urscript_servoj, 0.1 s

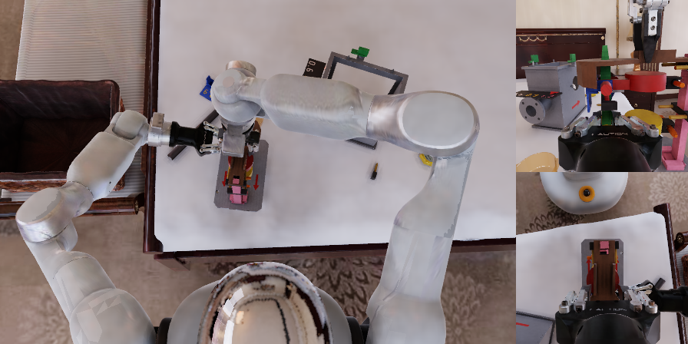R joints 47 78 -83 90 15 12 -70, 434 41 245, -1 0 -100, 13 99 0, 45. L joints 9 -52 50 -53 -64 -28 72, 494 40 148, -9 -98 -17, -100 9 -1, 16. Camera 51 11 1278, 31 -1 -95, 0 -100 1
servoj([0.8245, 1.3570, -1.4515, 1.5695, 0.2673, 0.2172, -1.2225]) # right
rq_move(142) # right
servoj([0.1604, -0.9039, 0.8800, -0.9332, -1.1099, -0.4850, 1.2588]) # left
rq_move(215) # left

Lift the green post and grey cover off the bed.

servoj([0.8615, 1.3463, -1.4271, 1.5726, 0.3059, 0.2265, -1.2622]) # right
rq_move(255) # left
